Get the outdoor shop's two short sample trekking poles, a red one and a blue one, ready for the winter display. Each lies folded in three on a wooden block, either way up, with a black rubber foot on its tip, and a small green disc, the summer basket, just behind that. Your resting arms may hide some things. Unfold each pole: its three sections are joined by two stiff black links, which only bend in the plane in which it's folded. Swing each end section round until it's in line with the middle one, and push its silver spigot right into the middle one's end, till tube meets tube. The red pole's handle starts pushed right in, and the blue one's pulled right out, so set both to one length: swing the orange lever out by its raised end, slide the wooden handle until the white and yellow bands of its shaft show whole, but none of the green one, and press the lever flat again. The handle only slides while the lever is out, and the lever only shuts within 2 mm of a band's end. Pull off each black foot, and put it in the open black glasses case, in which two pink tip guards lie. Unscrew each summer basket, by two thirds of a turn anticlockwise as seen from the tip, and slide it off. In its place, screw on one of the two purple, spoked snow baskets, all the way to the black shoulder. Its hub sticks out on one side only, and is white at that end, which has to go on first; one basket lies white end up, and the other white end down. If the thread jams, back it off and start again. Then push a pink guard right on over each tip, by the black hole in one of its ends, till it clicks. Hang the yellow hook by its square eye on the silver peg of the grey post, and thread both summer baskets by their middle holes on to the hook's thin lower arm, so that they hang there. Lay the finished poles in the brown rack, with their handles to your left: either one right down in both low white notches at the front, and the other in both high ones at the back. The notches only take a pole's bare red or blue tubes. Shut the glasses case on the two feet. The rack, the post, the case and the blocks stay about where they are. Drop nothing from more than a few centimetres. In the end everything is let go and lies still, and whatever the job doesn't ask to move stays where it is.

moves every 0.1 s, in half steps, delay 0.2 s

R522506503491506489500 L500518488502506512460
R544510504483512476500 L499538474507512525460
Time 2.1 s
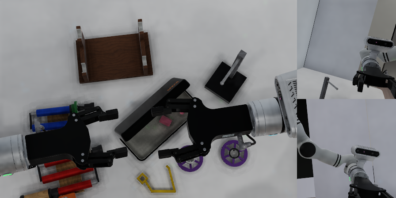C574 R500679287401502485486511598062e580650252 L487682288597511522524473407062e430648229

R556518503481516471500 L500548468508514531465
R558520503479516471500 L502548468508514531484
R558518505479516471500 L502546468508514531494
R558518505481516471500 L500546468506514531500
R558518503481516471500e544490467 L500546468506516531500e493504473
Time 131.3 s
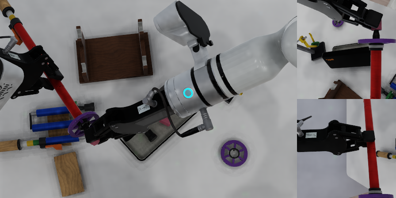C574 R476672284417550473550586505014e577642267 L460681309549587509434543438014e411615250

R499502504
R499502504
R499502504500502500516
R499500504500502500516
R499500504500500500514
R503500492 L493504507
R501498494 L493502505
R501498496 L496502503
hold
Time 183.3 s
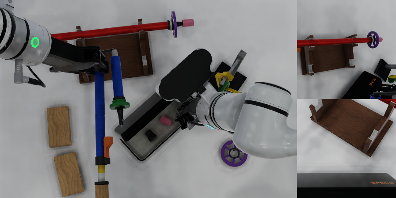C574 R515726309477594526575500567017e583639268 L479677312550586508587450500014e421615258

R498500500500498500506
Re497508494
Re497508494
hold
R511458489
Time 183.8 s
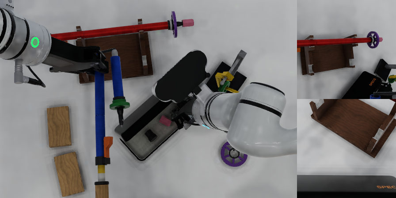C574 R514727309477594526574500568024e582640267 L479677312550586508587450500014e421615258

R523414479
R521394480495504507500
R518398486488508513500
R503414494481510520500
R490426501479510524500e520488501
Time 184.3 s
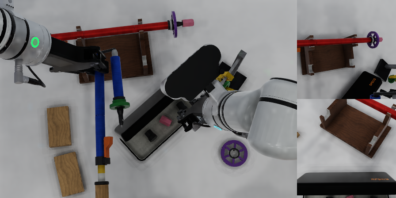C574 R516708304472594522576507565024e588636269 L479677312550586508587450500014e421615258

R483438506476512527500e513496496
R482448502476514527500
R483450504476514527500
R481448506476512527500
R481448506476512527500
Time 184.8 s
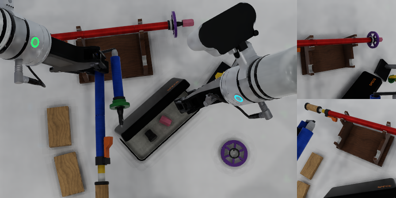C574 R512694304455589508577534554024e592633269 L479677312550586508587450500014e421615258

R479448503478512529500
R479446505478512529500
R481448506476512527500
R479448505476512527500
R477446505478512529500
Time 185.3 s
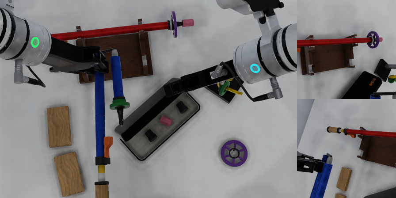C574 R507680306434575497570563534024e594632269 L479677312550586508587450500014e421615258

R477446503478510529500
R479448503476510529500
R476468501485508520500
R474488499493504511500
R478496497497502508500
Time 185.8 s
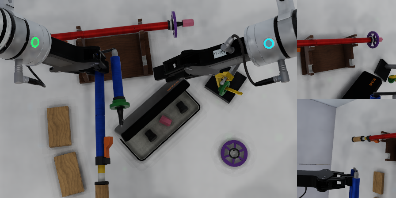C574 R501667307417555492554583512024e592634269 L479677312550586508587450500014e421615258

R482498500497502506500
R484496500
R486498500498502504500
R486498502497502506500
R486500500497502506500
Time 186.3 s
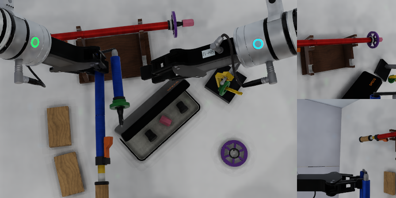C574 R496667307415552491551586508024e590635268 L479677312550586508587450500014e421615258

R490496501
R496496501
hold
hold
hold
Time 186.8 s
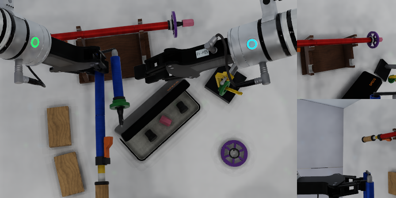C574 R495667307414550491549587506024e588637268 L479677312550586508587450500014e421615258

R482508500
R468516498
R467518494
R474514497
R480514497
R488508500
R490506501
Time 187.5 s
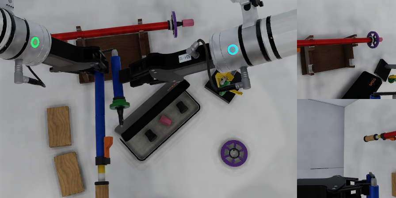C574 R488670306413549491549587506024e585638268 L479677312550586508587450500014e421615258

R490506501
R488508498
R488508498
R488508498
R490506499
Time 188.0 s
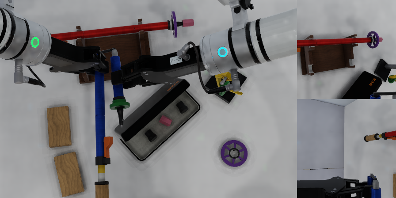C574 R486672306413549491549587506024e583639268 L479677312550586508587450500014e421615258

R494504501502500500476
R498502502502500500476
R500500500502500500486
R500500500502500500486
R500500500502500500486
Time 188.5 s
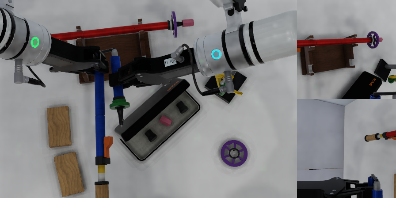C574 R484673306413549491549587506014e582639268 L479677313550586508587450500014e421615258

hold
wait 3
R507496495 L500500498518530504490
R513494490 L500500498535560506490
R516492484500498500490 L502500500540570505490
R517494480 L502498502540570505490
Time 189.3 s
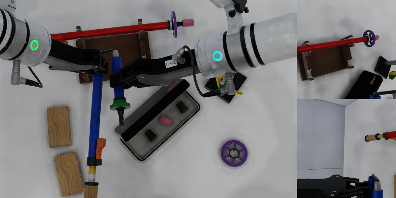C574 R485672305413549492549587508015e583640267 L478677312549587508586453482014e421615258

R513494477 L502498502540568505490
R511494477498498502490 L502498500539568507490
R509498475 L502498500539570507490
R507498475500498500490 L502498500542570505490
R504500472 L502498500540570505490
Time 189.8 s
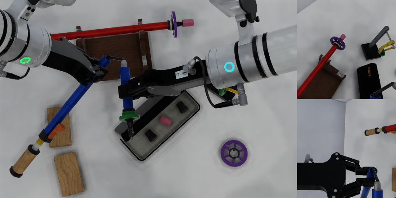C574 R488671300413549491549587508015e586641264 L478677312549587508554477419014e420615257

R502502472 L502498500540570505490
R497504473500498500490 L502498500540570505490
R493506475 L500500500539568507490
R489508476498498498490 L500500500539568507490
R487510476 L500500498539570507490
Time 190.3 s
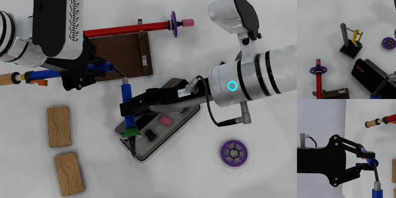C574 R488672293414550489549587510014e588644260 L479677313549587508485518403014e419614257

R484510480 L500500500540570505490
R484510482 L498500498539570507490
R480512485 L498500500539568507490
R477514487498500498490 L500500500539570507490
R477514491 L500500500540568505490
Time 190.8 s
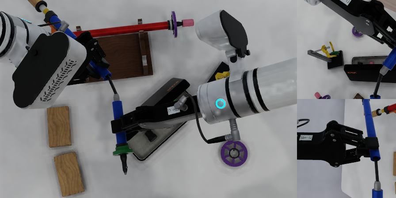C574 R485674288414550488549586509014e587646257 L479677312549587508434543439014e419614257

R476514495 L498500500539568507490
R483508506 L496500499522538505490
R492502517 L498500500504510501490
R497500522
R499498524 L504498497
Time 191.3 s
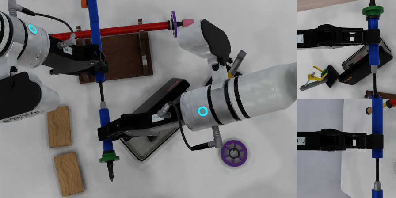C574 R480677286415551487550586509015e584647258 L478677313549587509414550491014e418614257

R499498524 L505498495
R499498522 L505498495
R499500520 L505500495
R499500522 L504500497
R500500518 L504500497
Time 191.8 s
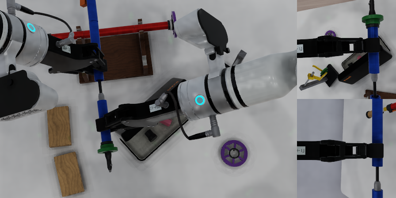C574 R479677290415551487550586509015e582645260 L478677313549587508414550491014e418614257

R500500512 L504498497
R501500508 L504500499
R501500508
R501500508
R501500506
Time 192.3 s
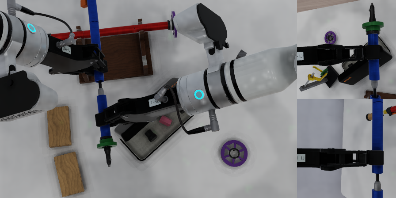C574 R479677291415551487550586508014e582645261 L478677313549587508414550492014e418614257

R501500504
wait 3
R499500506
R499500508
R498498512
R498498516
